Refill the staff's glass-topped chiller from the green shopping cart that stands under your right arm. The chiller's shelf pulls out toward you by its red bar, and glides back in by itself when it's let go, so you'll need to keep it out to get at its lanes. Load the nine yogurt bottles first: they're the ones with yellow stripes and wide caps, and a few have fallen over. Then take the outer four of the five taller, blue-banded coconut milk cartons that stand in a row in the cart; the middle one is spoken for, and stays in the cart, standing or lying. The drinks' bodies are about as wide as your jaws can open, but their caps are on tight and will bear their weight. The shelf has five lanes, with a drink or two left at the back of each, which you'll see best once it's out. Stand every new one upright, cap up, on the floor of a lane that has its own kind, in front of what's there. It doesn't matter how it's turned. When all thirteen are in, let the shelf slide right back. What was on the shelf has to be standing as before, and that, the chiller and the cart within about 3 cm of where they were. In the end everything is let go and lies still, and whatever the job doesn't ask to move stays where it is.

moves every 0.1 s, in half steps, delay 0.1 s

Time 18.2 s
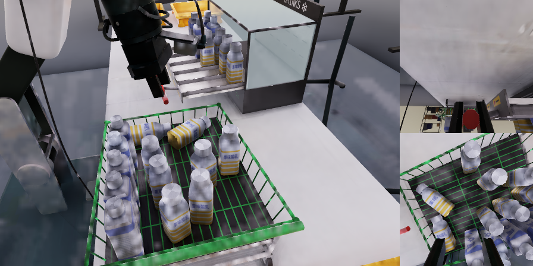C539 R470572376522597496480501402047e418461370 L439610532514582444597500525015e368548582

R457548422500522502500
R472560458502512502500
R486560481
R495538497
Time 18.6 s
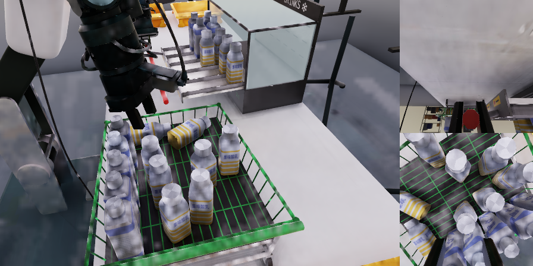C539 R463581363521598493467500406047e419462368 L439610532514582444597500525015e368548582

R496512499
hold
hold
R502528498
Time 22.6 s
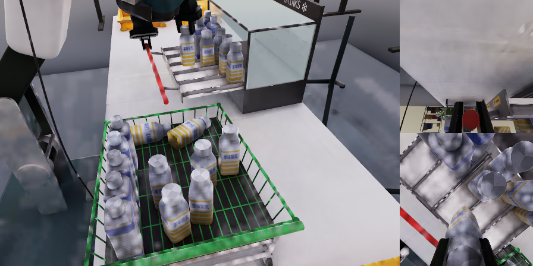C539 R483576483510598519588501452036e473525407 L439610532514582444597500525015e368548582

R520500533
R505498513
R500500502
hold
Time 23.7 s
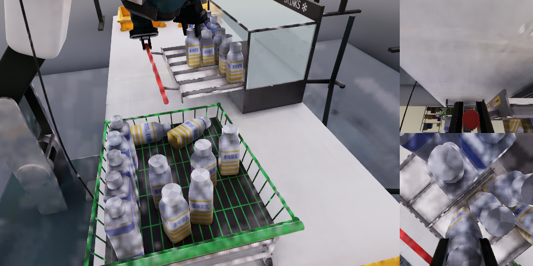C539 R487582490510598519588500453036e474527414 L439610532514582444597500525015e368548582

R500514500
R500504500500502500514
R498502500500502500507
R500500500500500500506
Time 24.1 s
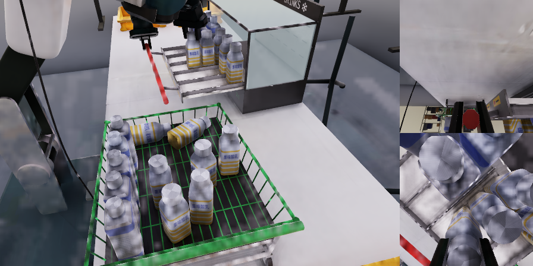C539 R487584490510598519588500452037e473529414 L439610532514582444597500525015e368548582

hold
hold
hold
R497478493
R497456487
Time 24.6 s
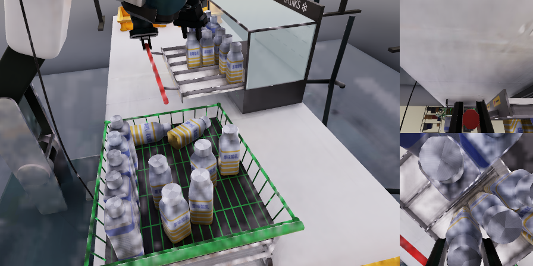C539 R487584490510598518588500452044e473528414 L439610532514582444597500525015e368548582

R507458456498502500500
R511474427498504502500
R515500397495506503500
R516518381493506503500
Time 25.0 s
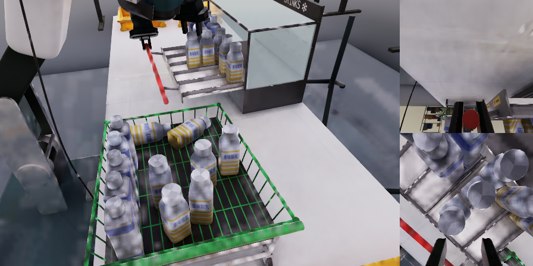C539 R488577479509598517587501451044e473524405 L439610532514582444597500525015e368548582

R517528375493508505500
R517530375493508505500
R517530375493510505500
R515530375491510506500
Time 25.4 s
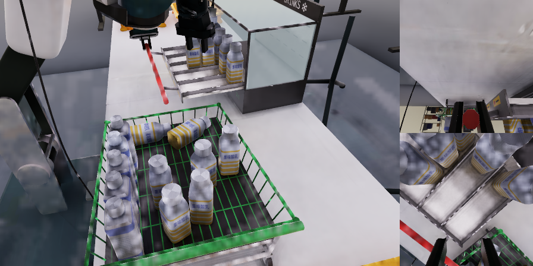C539 R491582457507599513585501448044e467522388 L439610532514582444597500525015e368548582

R515530375488514508505
R516530373483520511505
R513534378478526516500
R507540385475530521500
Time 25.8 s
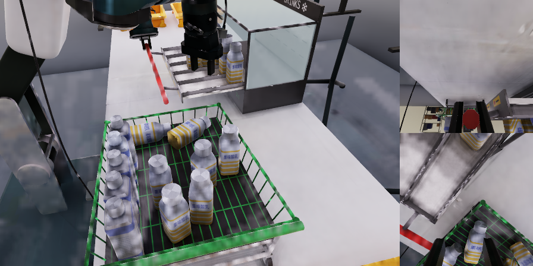C539 R495588432502600504580501440047e459518375 L439610532514582444597500525015e368548582

R501566416480526520500e498536508
R499588445485520515500e500554518
R493584476492510511500
R494568489497504505500
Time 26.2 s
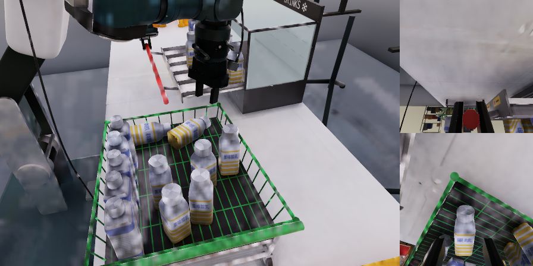C539 R496602413488599490567500426048e458524376 L439610532514582444597500525015e368548582

R496536497
R496512497
hold
hold
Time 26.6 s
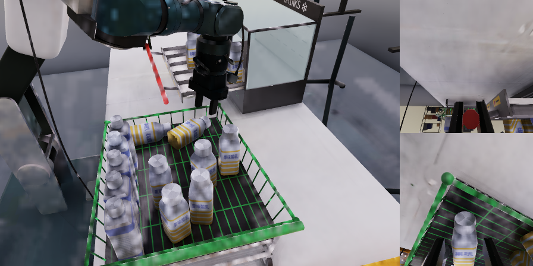C539 R495609413486598489566501425048e458528378 L439610532514582444597500525015e368548582

R498526498
R499552496498502498500
R493562494
R493556494
R493538494
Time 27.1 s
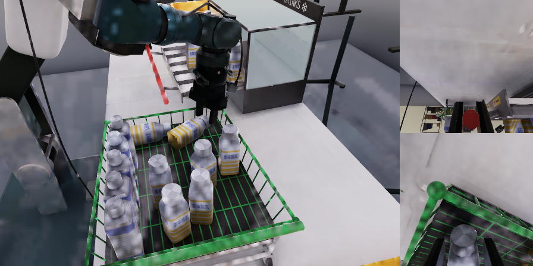C539 R495617412488599489565500424048e458532379 L439610532514582444597500525015e368548582

R495524497
R498510500500500502460
R498502500500500502460
R498498498500500500465
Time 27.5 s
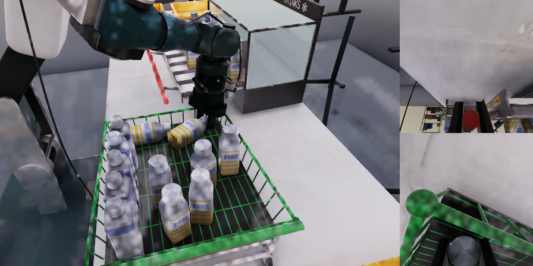C539 R494622412487598489565500424036e458534381 L439610532514582444597500525015e368548582

R500498498500500500465
R500500498500500500465
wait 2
R502472500500502500490
R504444501500504500490
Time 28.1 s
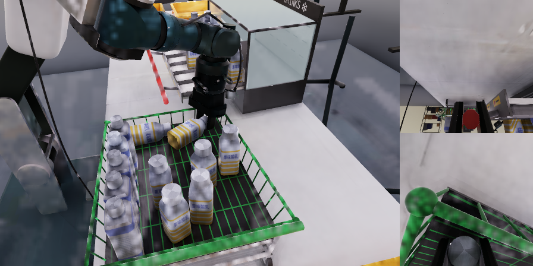C539 R494621412486598489565500424036e458533380 L439610532514582444597500525015e368548582

R511408504503508495490
R511386508506512489490
R513394515520510471490
R514412521531508457490
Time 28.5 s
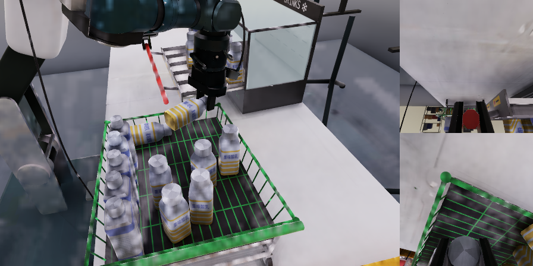C539 R496603414492600495560500420036e456524373 L439610532514582444597500525015e368548582

R505436517534508452490
R504448519533508450490
R500458518533506450490e432426455
R500462520533504450490e440430472
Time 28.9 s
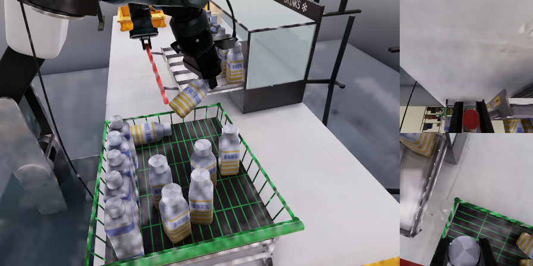C539 R499589419529594519554500416036e443508361 L439610532514582444597500525015e368548582

R494468519531504449490
R493470523531502449490
R493464535534502444490
R490458547540502435490e380636467
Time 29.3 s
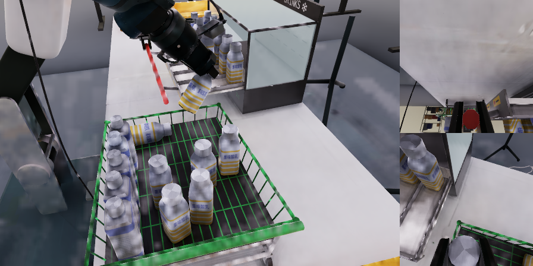C539 R500583422558574533551499414036e432504356 L439610532514582444597500525015e368548582

R483452562545504430490e337700487
R481448562545510428490e308734530
R469458581536512442490e336716575
R460472604527510459490e378678608
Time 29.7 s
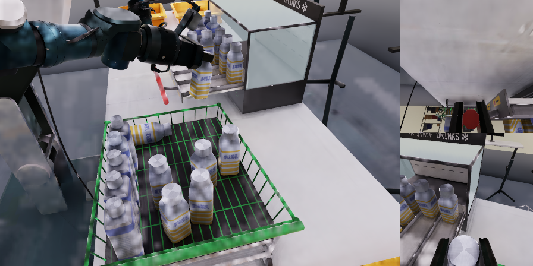C539 R497576434582534546550498413036e410533357 L439610532514582444597500525015e368548582

R450488623516504483490
R451496621507500495490
R448494624
R448496624
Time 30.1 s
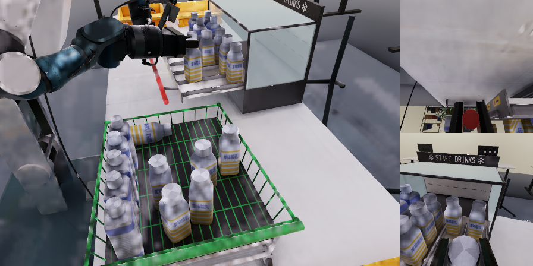C539 R488574457587520546547499412036e397559376 L439610532514582444597500525015e368548582

R449496620
R452498613
R462496588
R470496569
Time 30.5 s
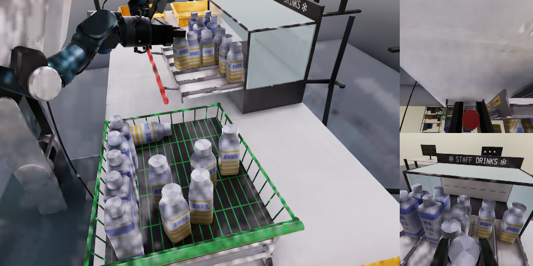C539 R478574480587519546547499412036e394569393 L439610532514582444597500525015e368548582

R485498536
R495498513
hold
hold
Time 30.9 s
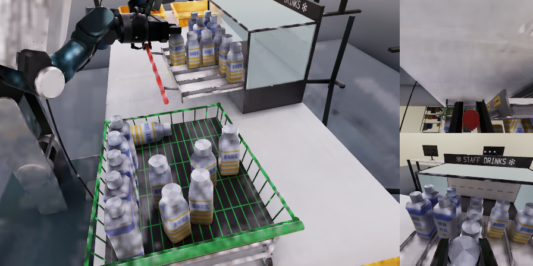C539 R475574486586519547548500412036e392571400 L439610532514582444597500525015e368548582

R502496500
R502496500
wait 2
R505516503
R509534504
R508540502
R504532501
R502522500e516502491
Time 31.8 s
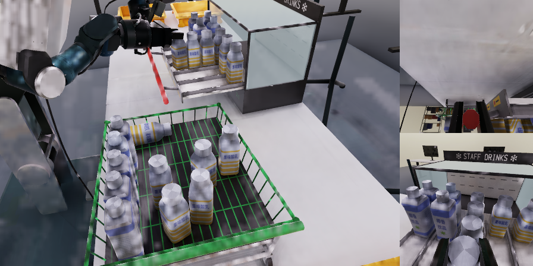C539 R477580487586518547548500412036e392572401 L439610532514582444597500525015e368548582

R500514498e521502488
R498506500498498500514
R498506500498500502508
R498506500500500502506
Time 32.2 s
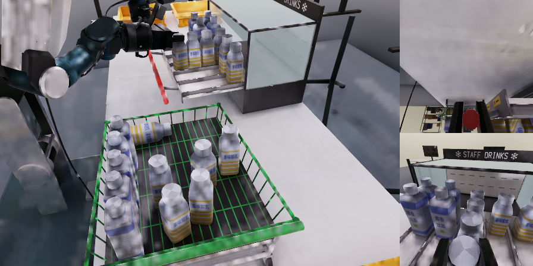C539 R477581487586518547548500412040e395572400 L439610532514582444597500525015e368548582

R498502502
R498504502
R498504500
R498504500
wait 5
R476488487
R453476472
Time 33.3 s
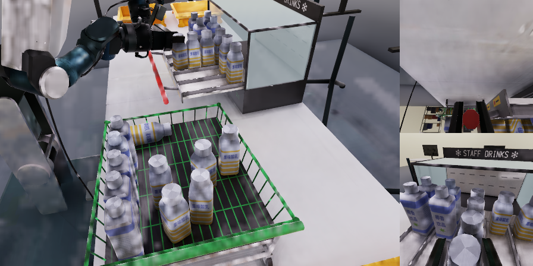C539 R476582487586519547548500412044e394571398 L439610532514582444597500525015e368548582

R456472444500506502500
R471476423497510504500
R516492401497518504500
R556506387497524505500
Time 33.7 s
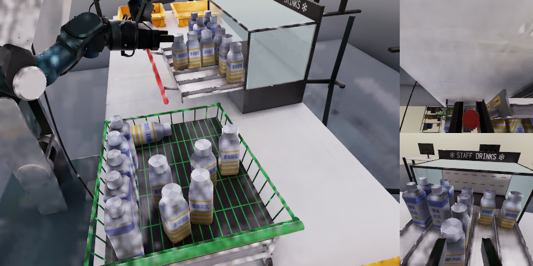C539 R470577474588521542543501410044e387566390 L439610532514582444597500525015e368548582

R575510383497526505500
R579510385497526505500
R581510384497528505500
R583508384497528505500
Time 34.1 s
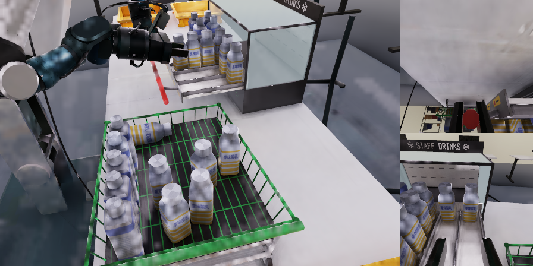C539 R484581451593527525526501403044e390561381 L439610532514582444597500525015e368548582

R577508381496528511504
R570504378497530516500
R561498374500534522500
R553496370500538531500
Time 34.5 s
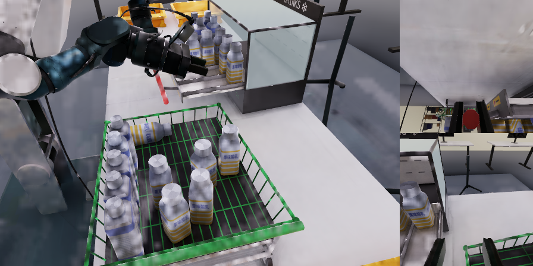C539 R498584426592539504504501400046e399558374 L439610532514582444597500525015e368548582

R541488370503540537500
R533482370506542542500
R526480371509542545500
R524480372514542544500
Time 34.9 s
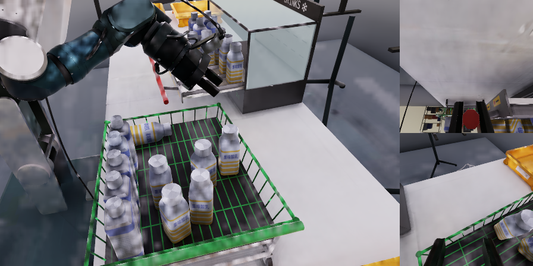C539 R504585402576563483478500403047e410552367 L439610532514582444597500525015e368548582

R519482377520542543500
R516484383522540541500
R508494420520528533500
R499504455517516526500
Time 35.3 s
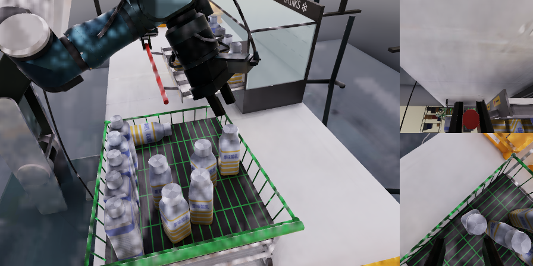C539 R506584375540588476448500414047e424543363 L439610532514582444597500525015e368548582

R498506481509506514500e514474491
R504496493e504480491
hold
hold
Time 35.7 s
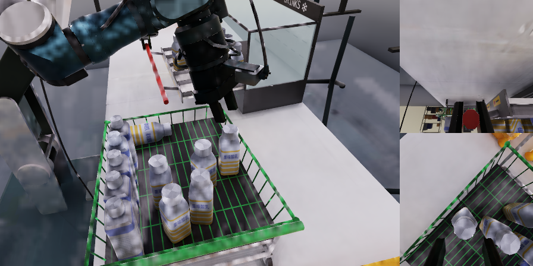C539 R506584371531593479444500417047e427539362 L439610532514582444597500525015e368548582

hold
R507526495
R512550490
R512558492
R511552494
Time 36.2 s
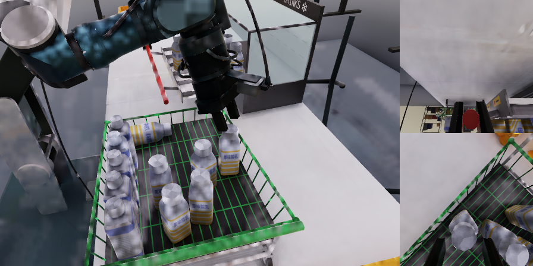C539 R507591369531593479444500417047e427541363 L439610532514582444597500525015e368548582

R509536498
R504522499
R504506501500500498460
R502500500500500498460
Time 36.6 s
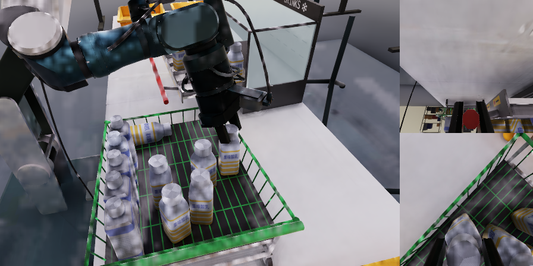C539 R509597369531593479444500417047e427543364 L439610532514582444597500525015e368548582

R502498500500500498465
R502498500500500500465
R502498500500500500465
hold
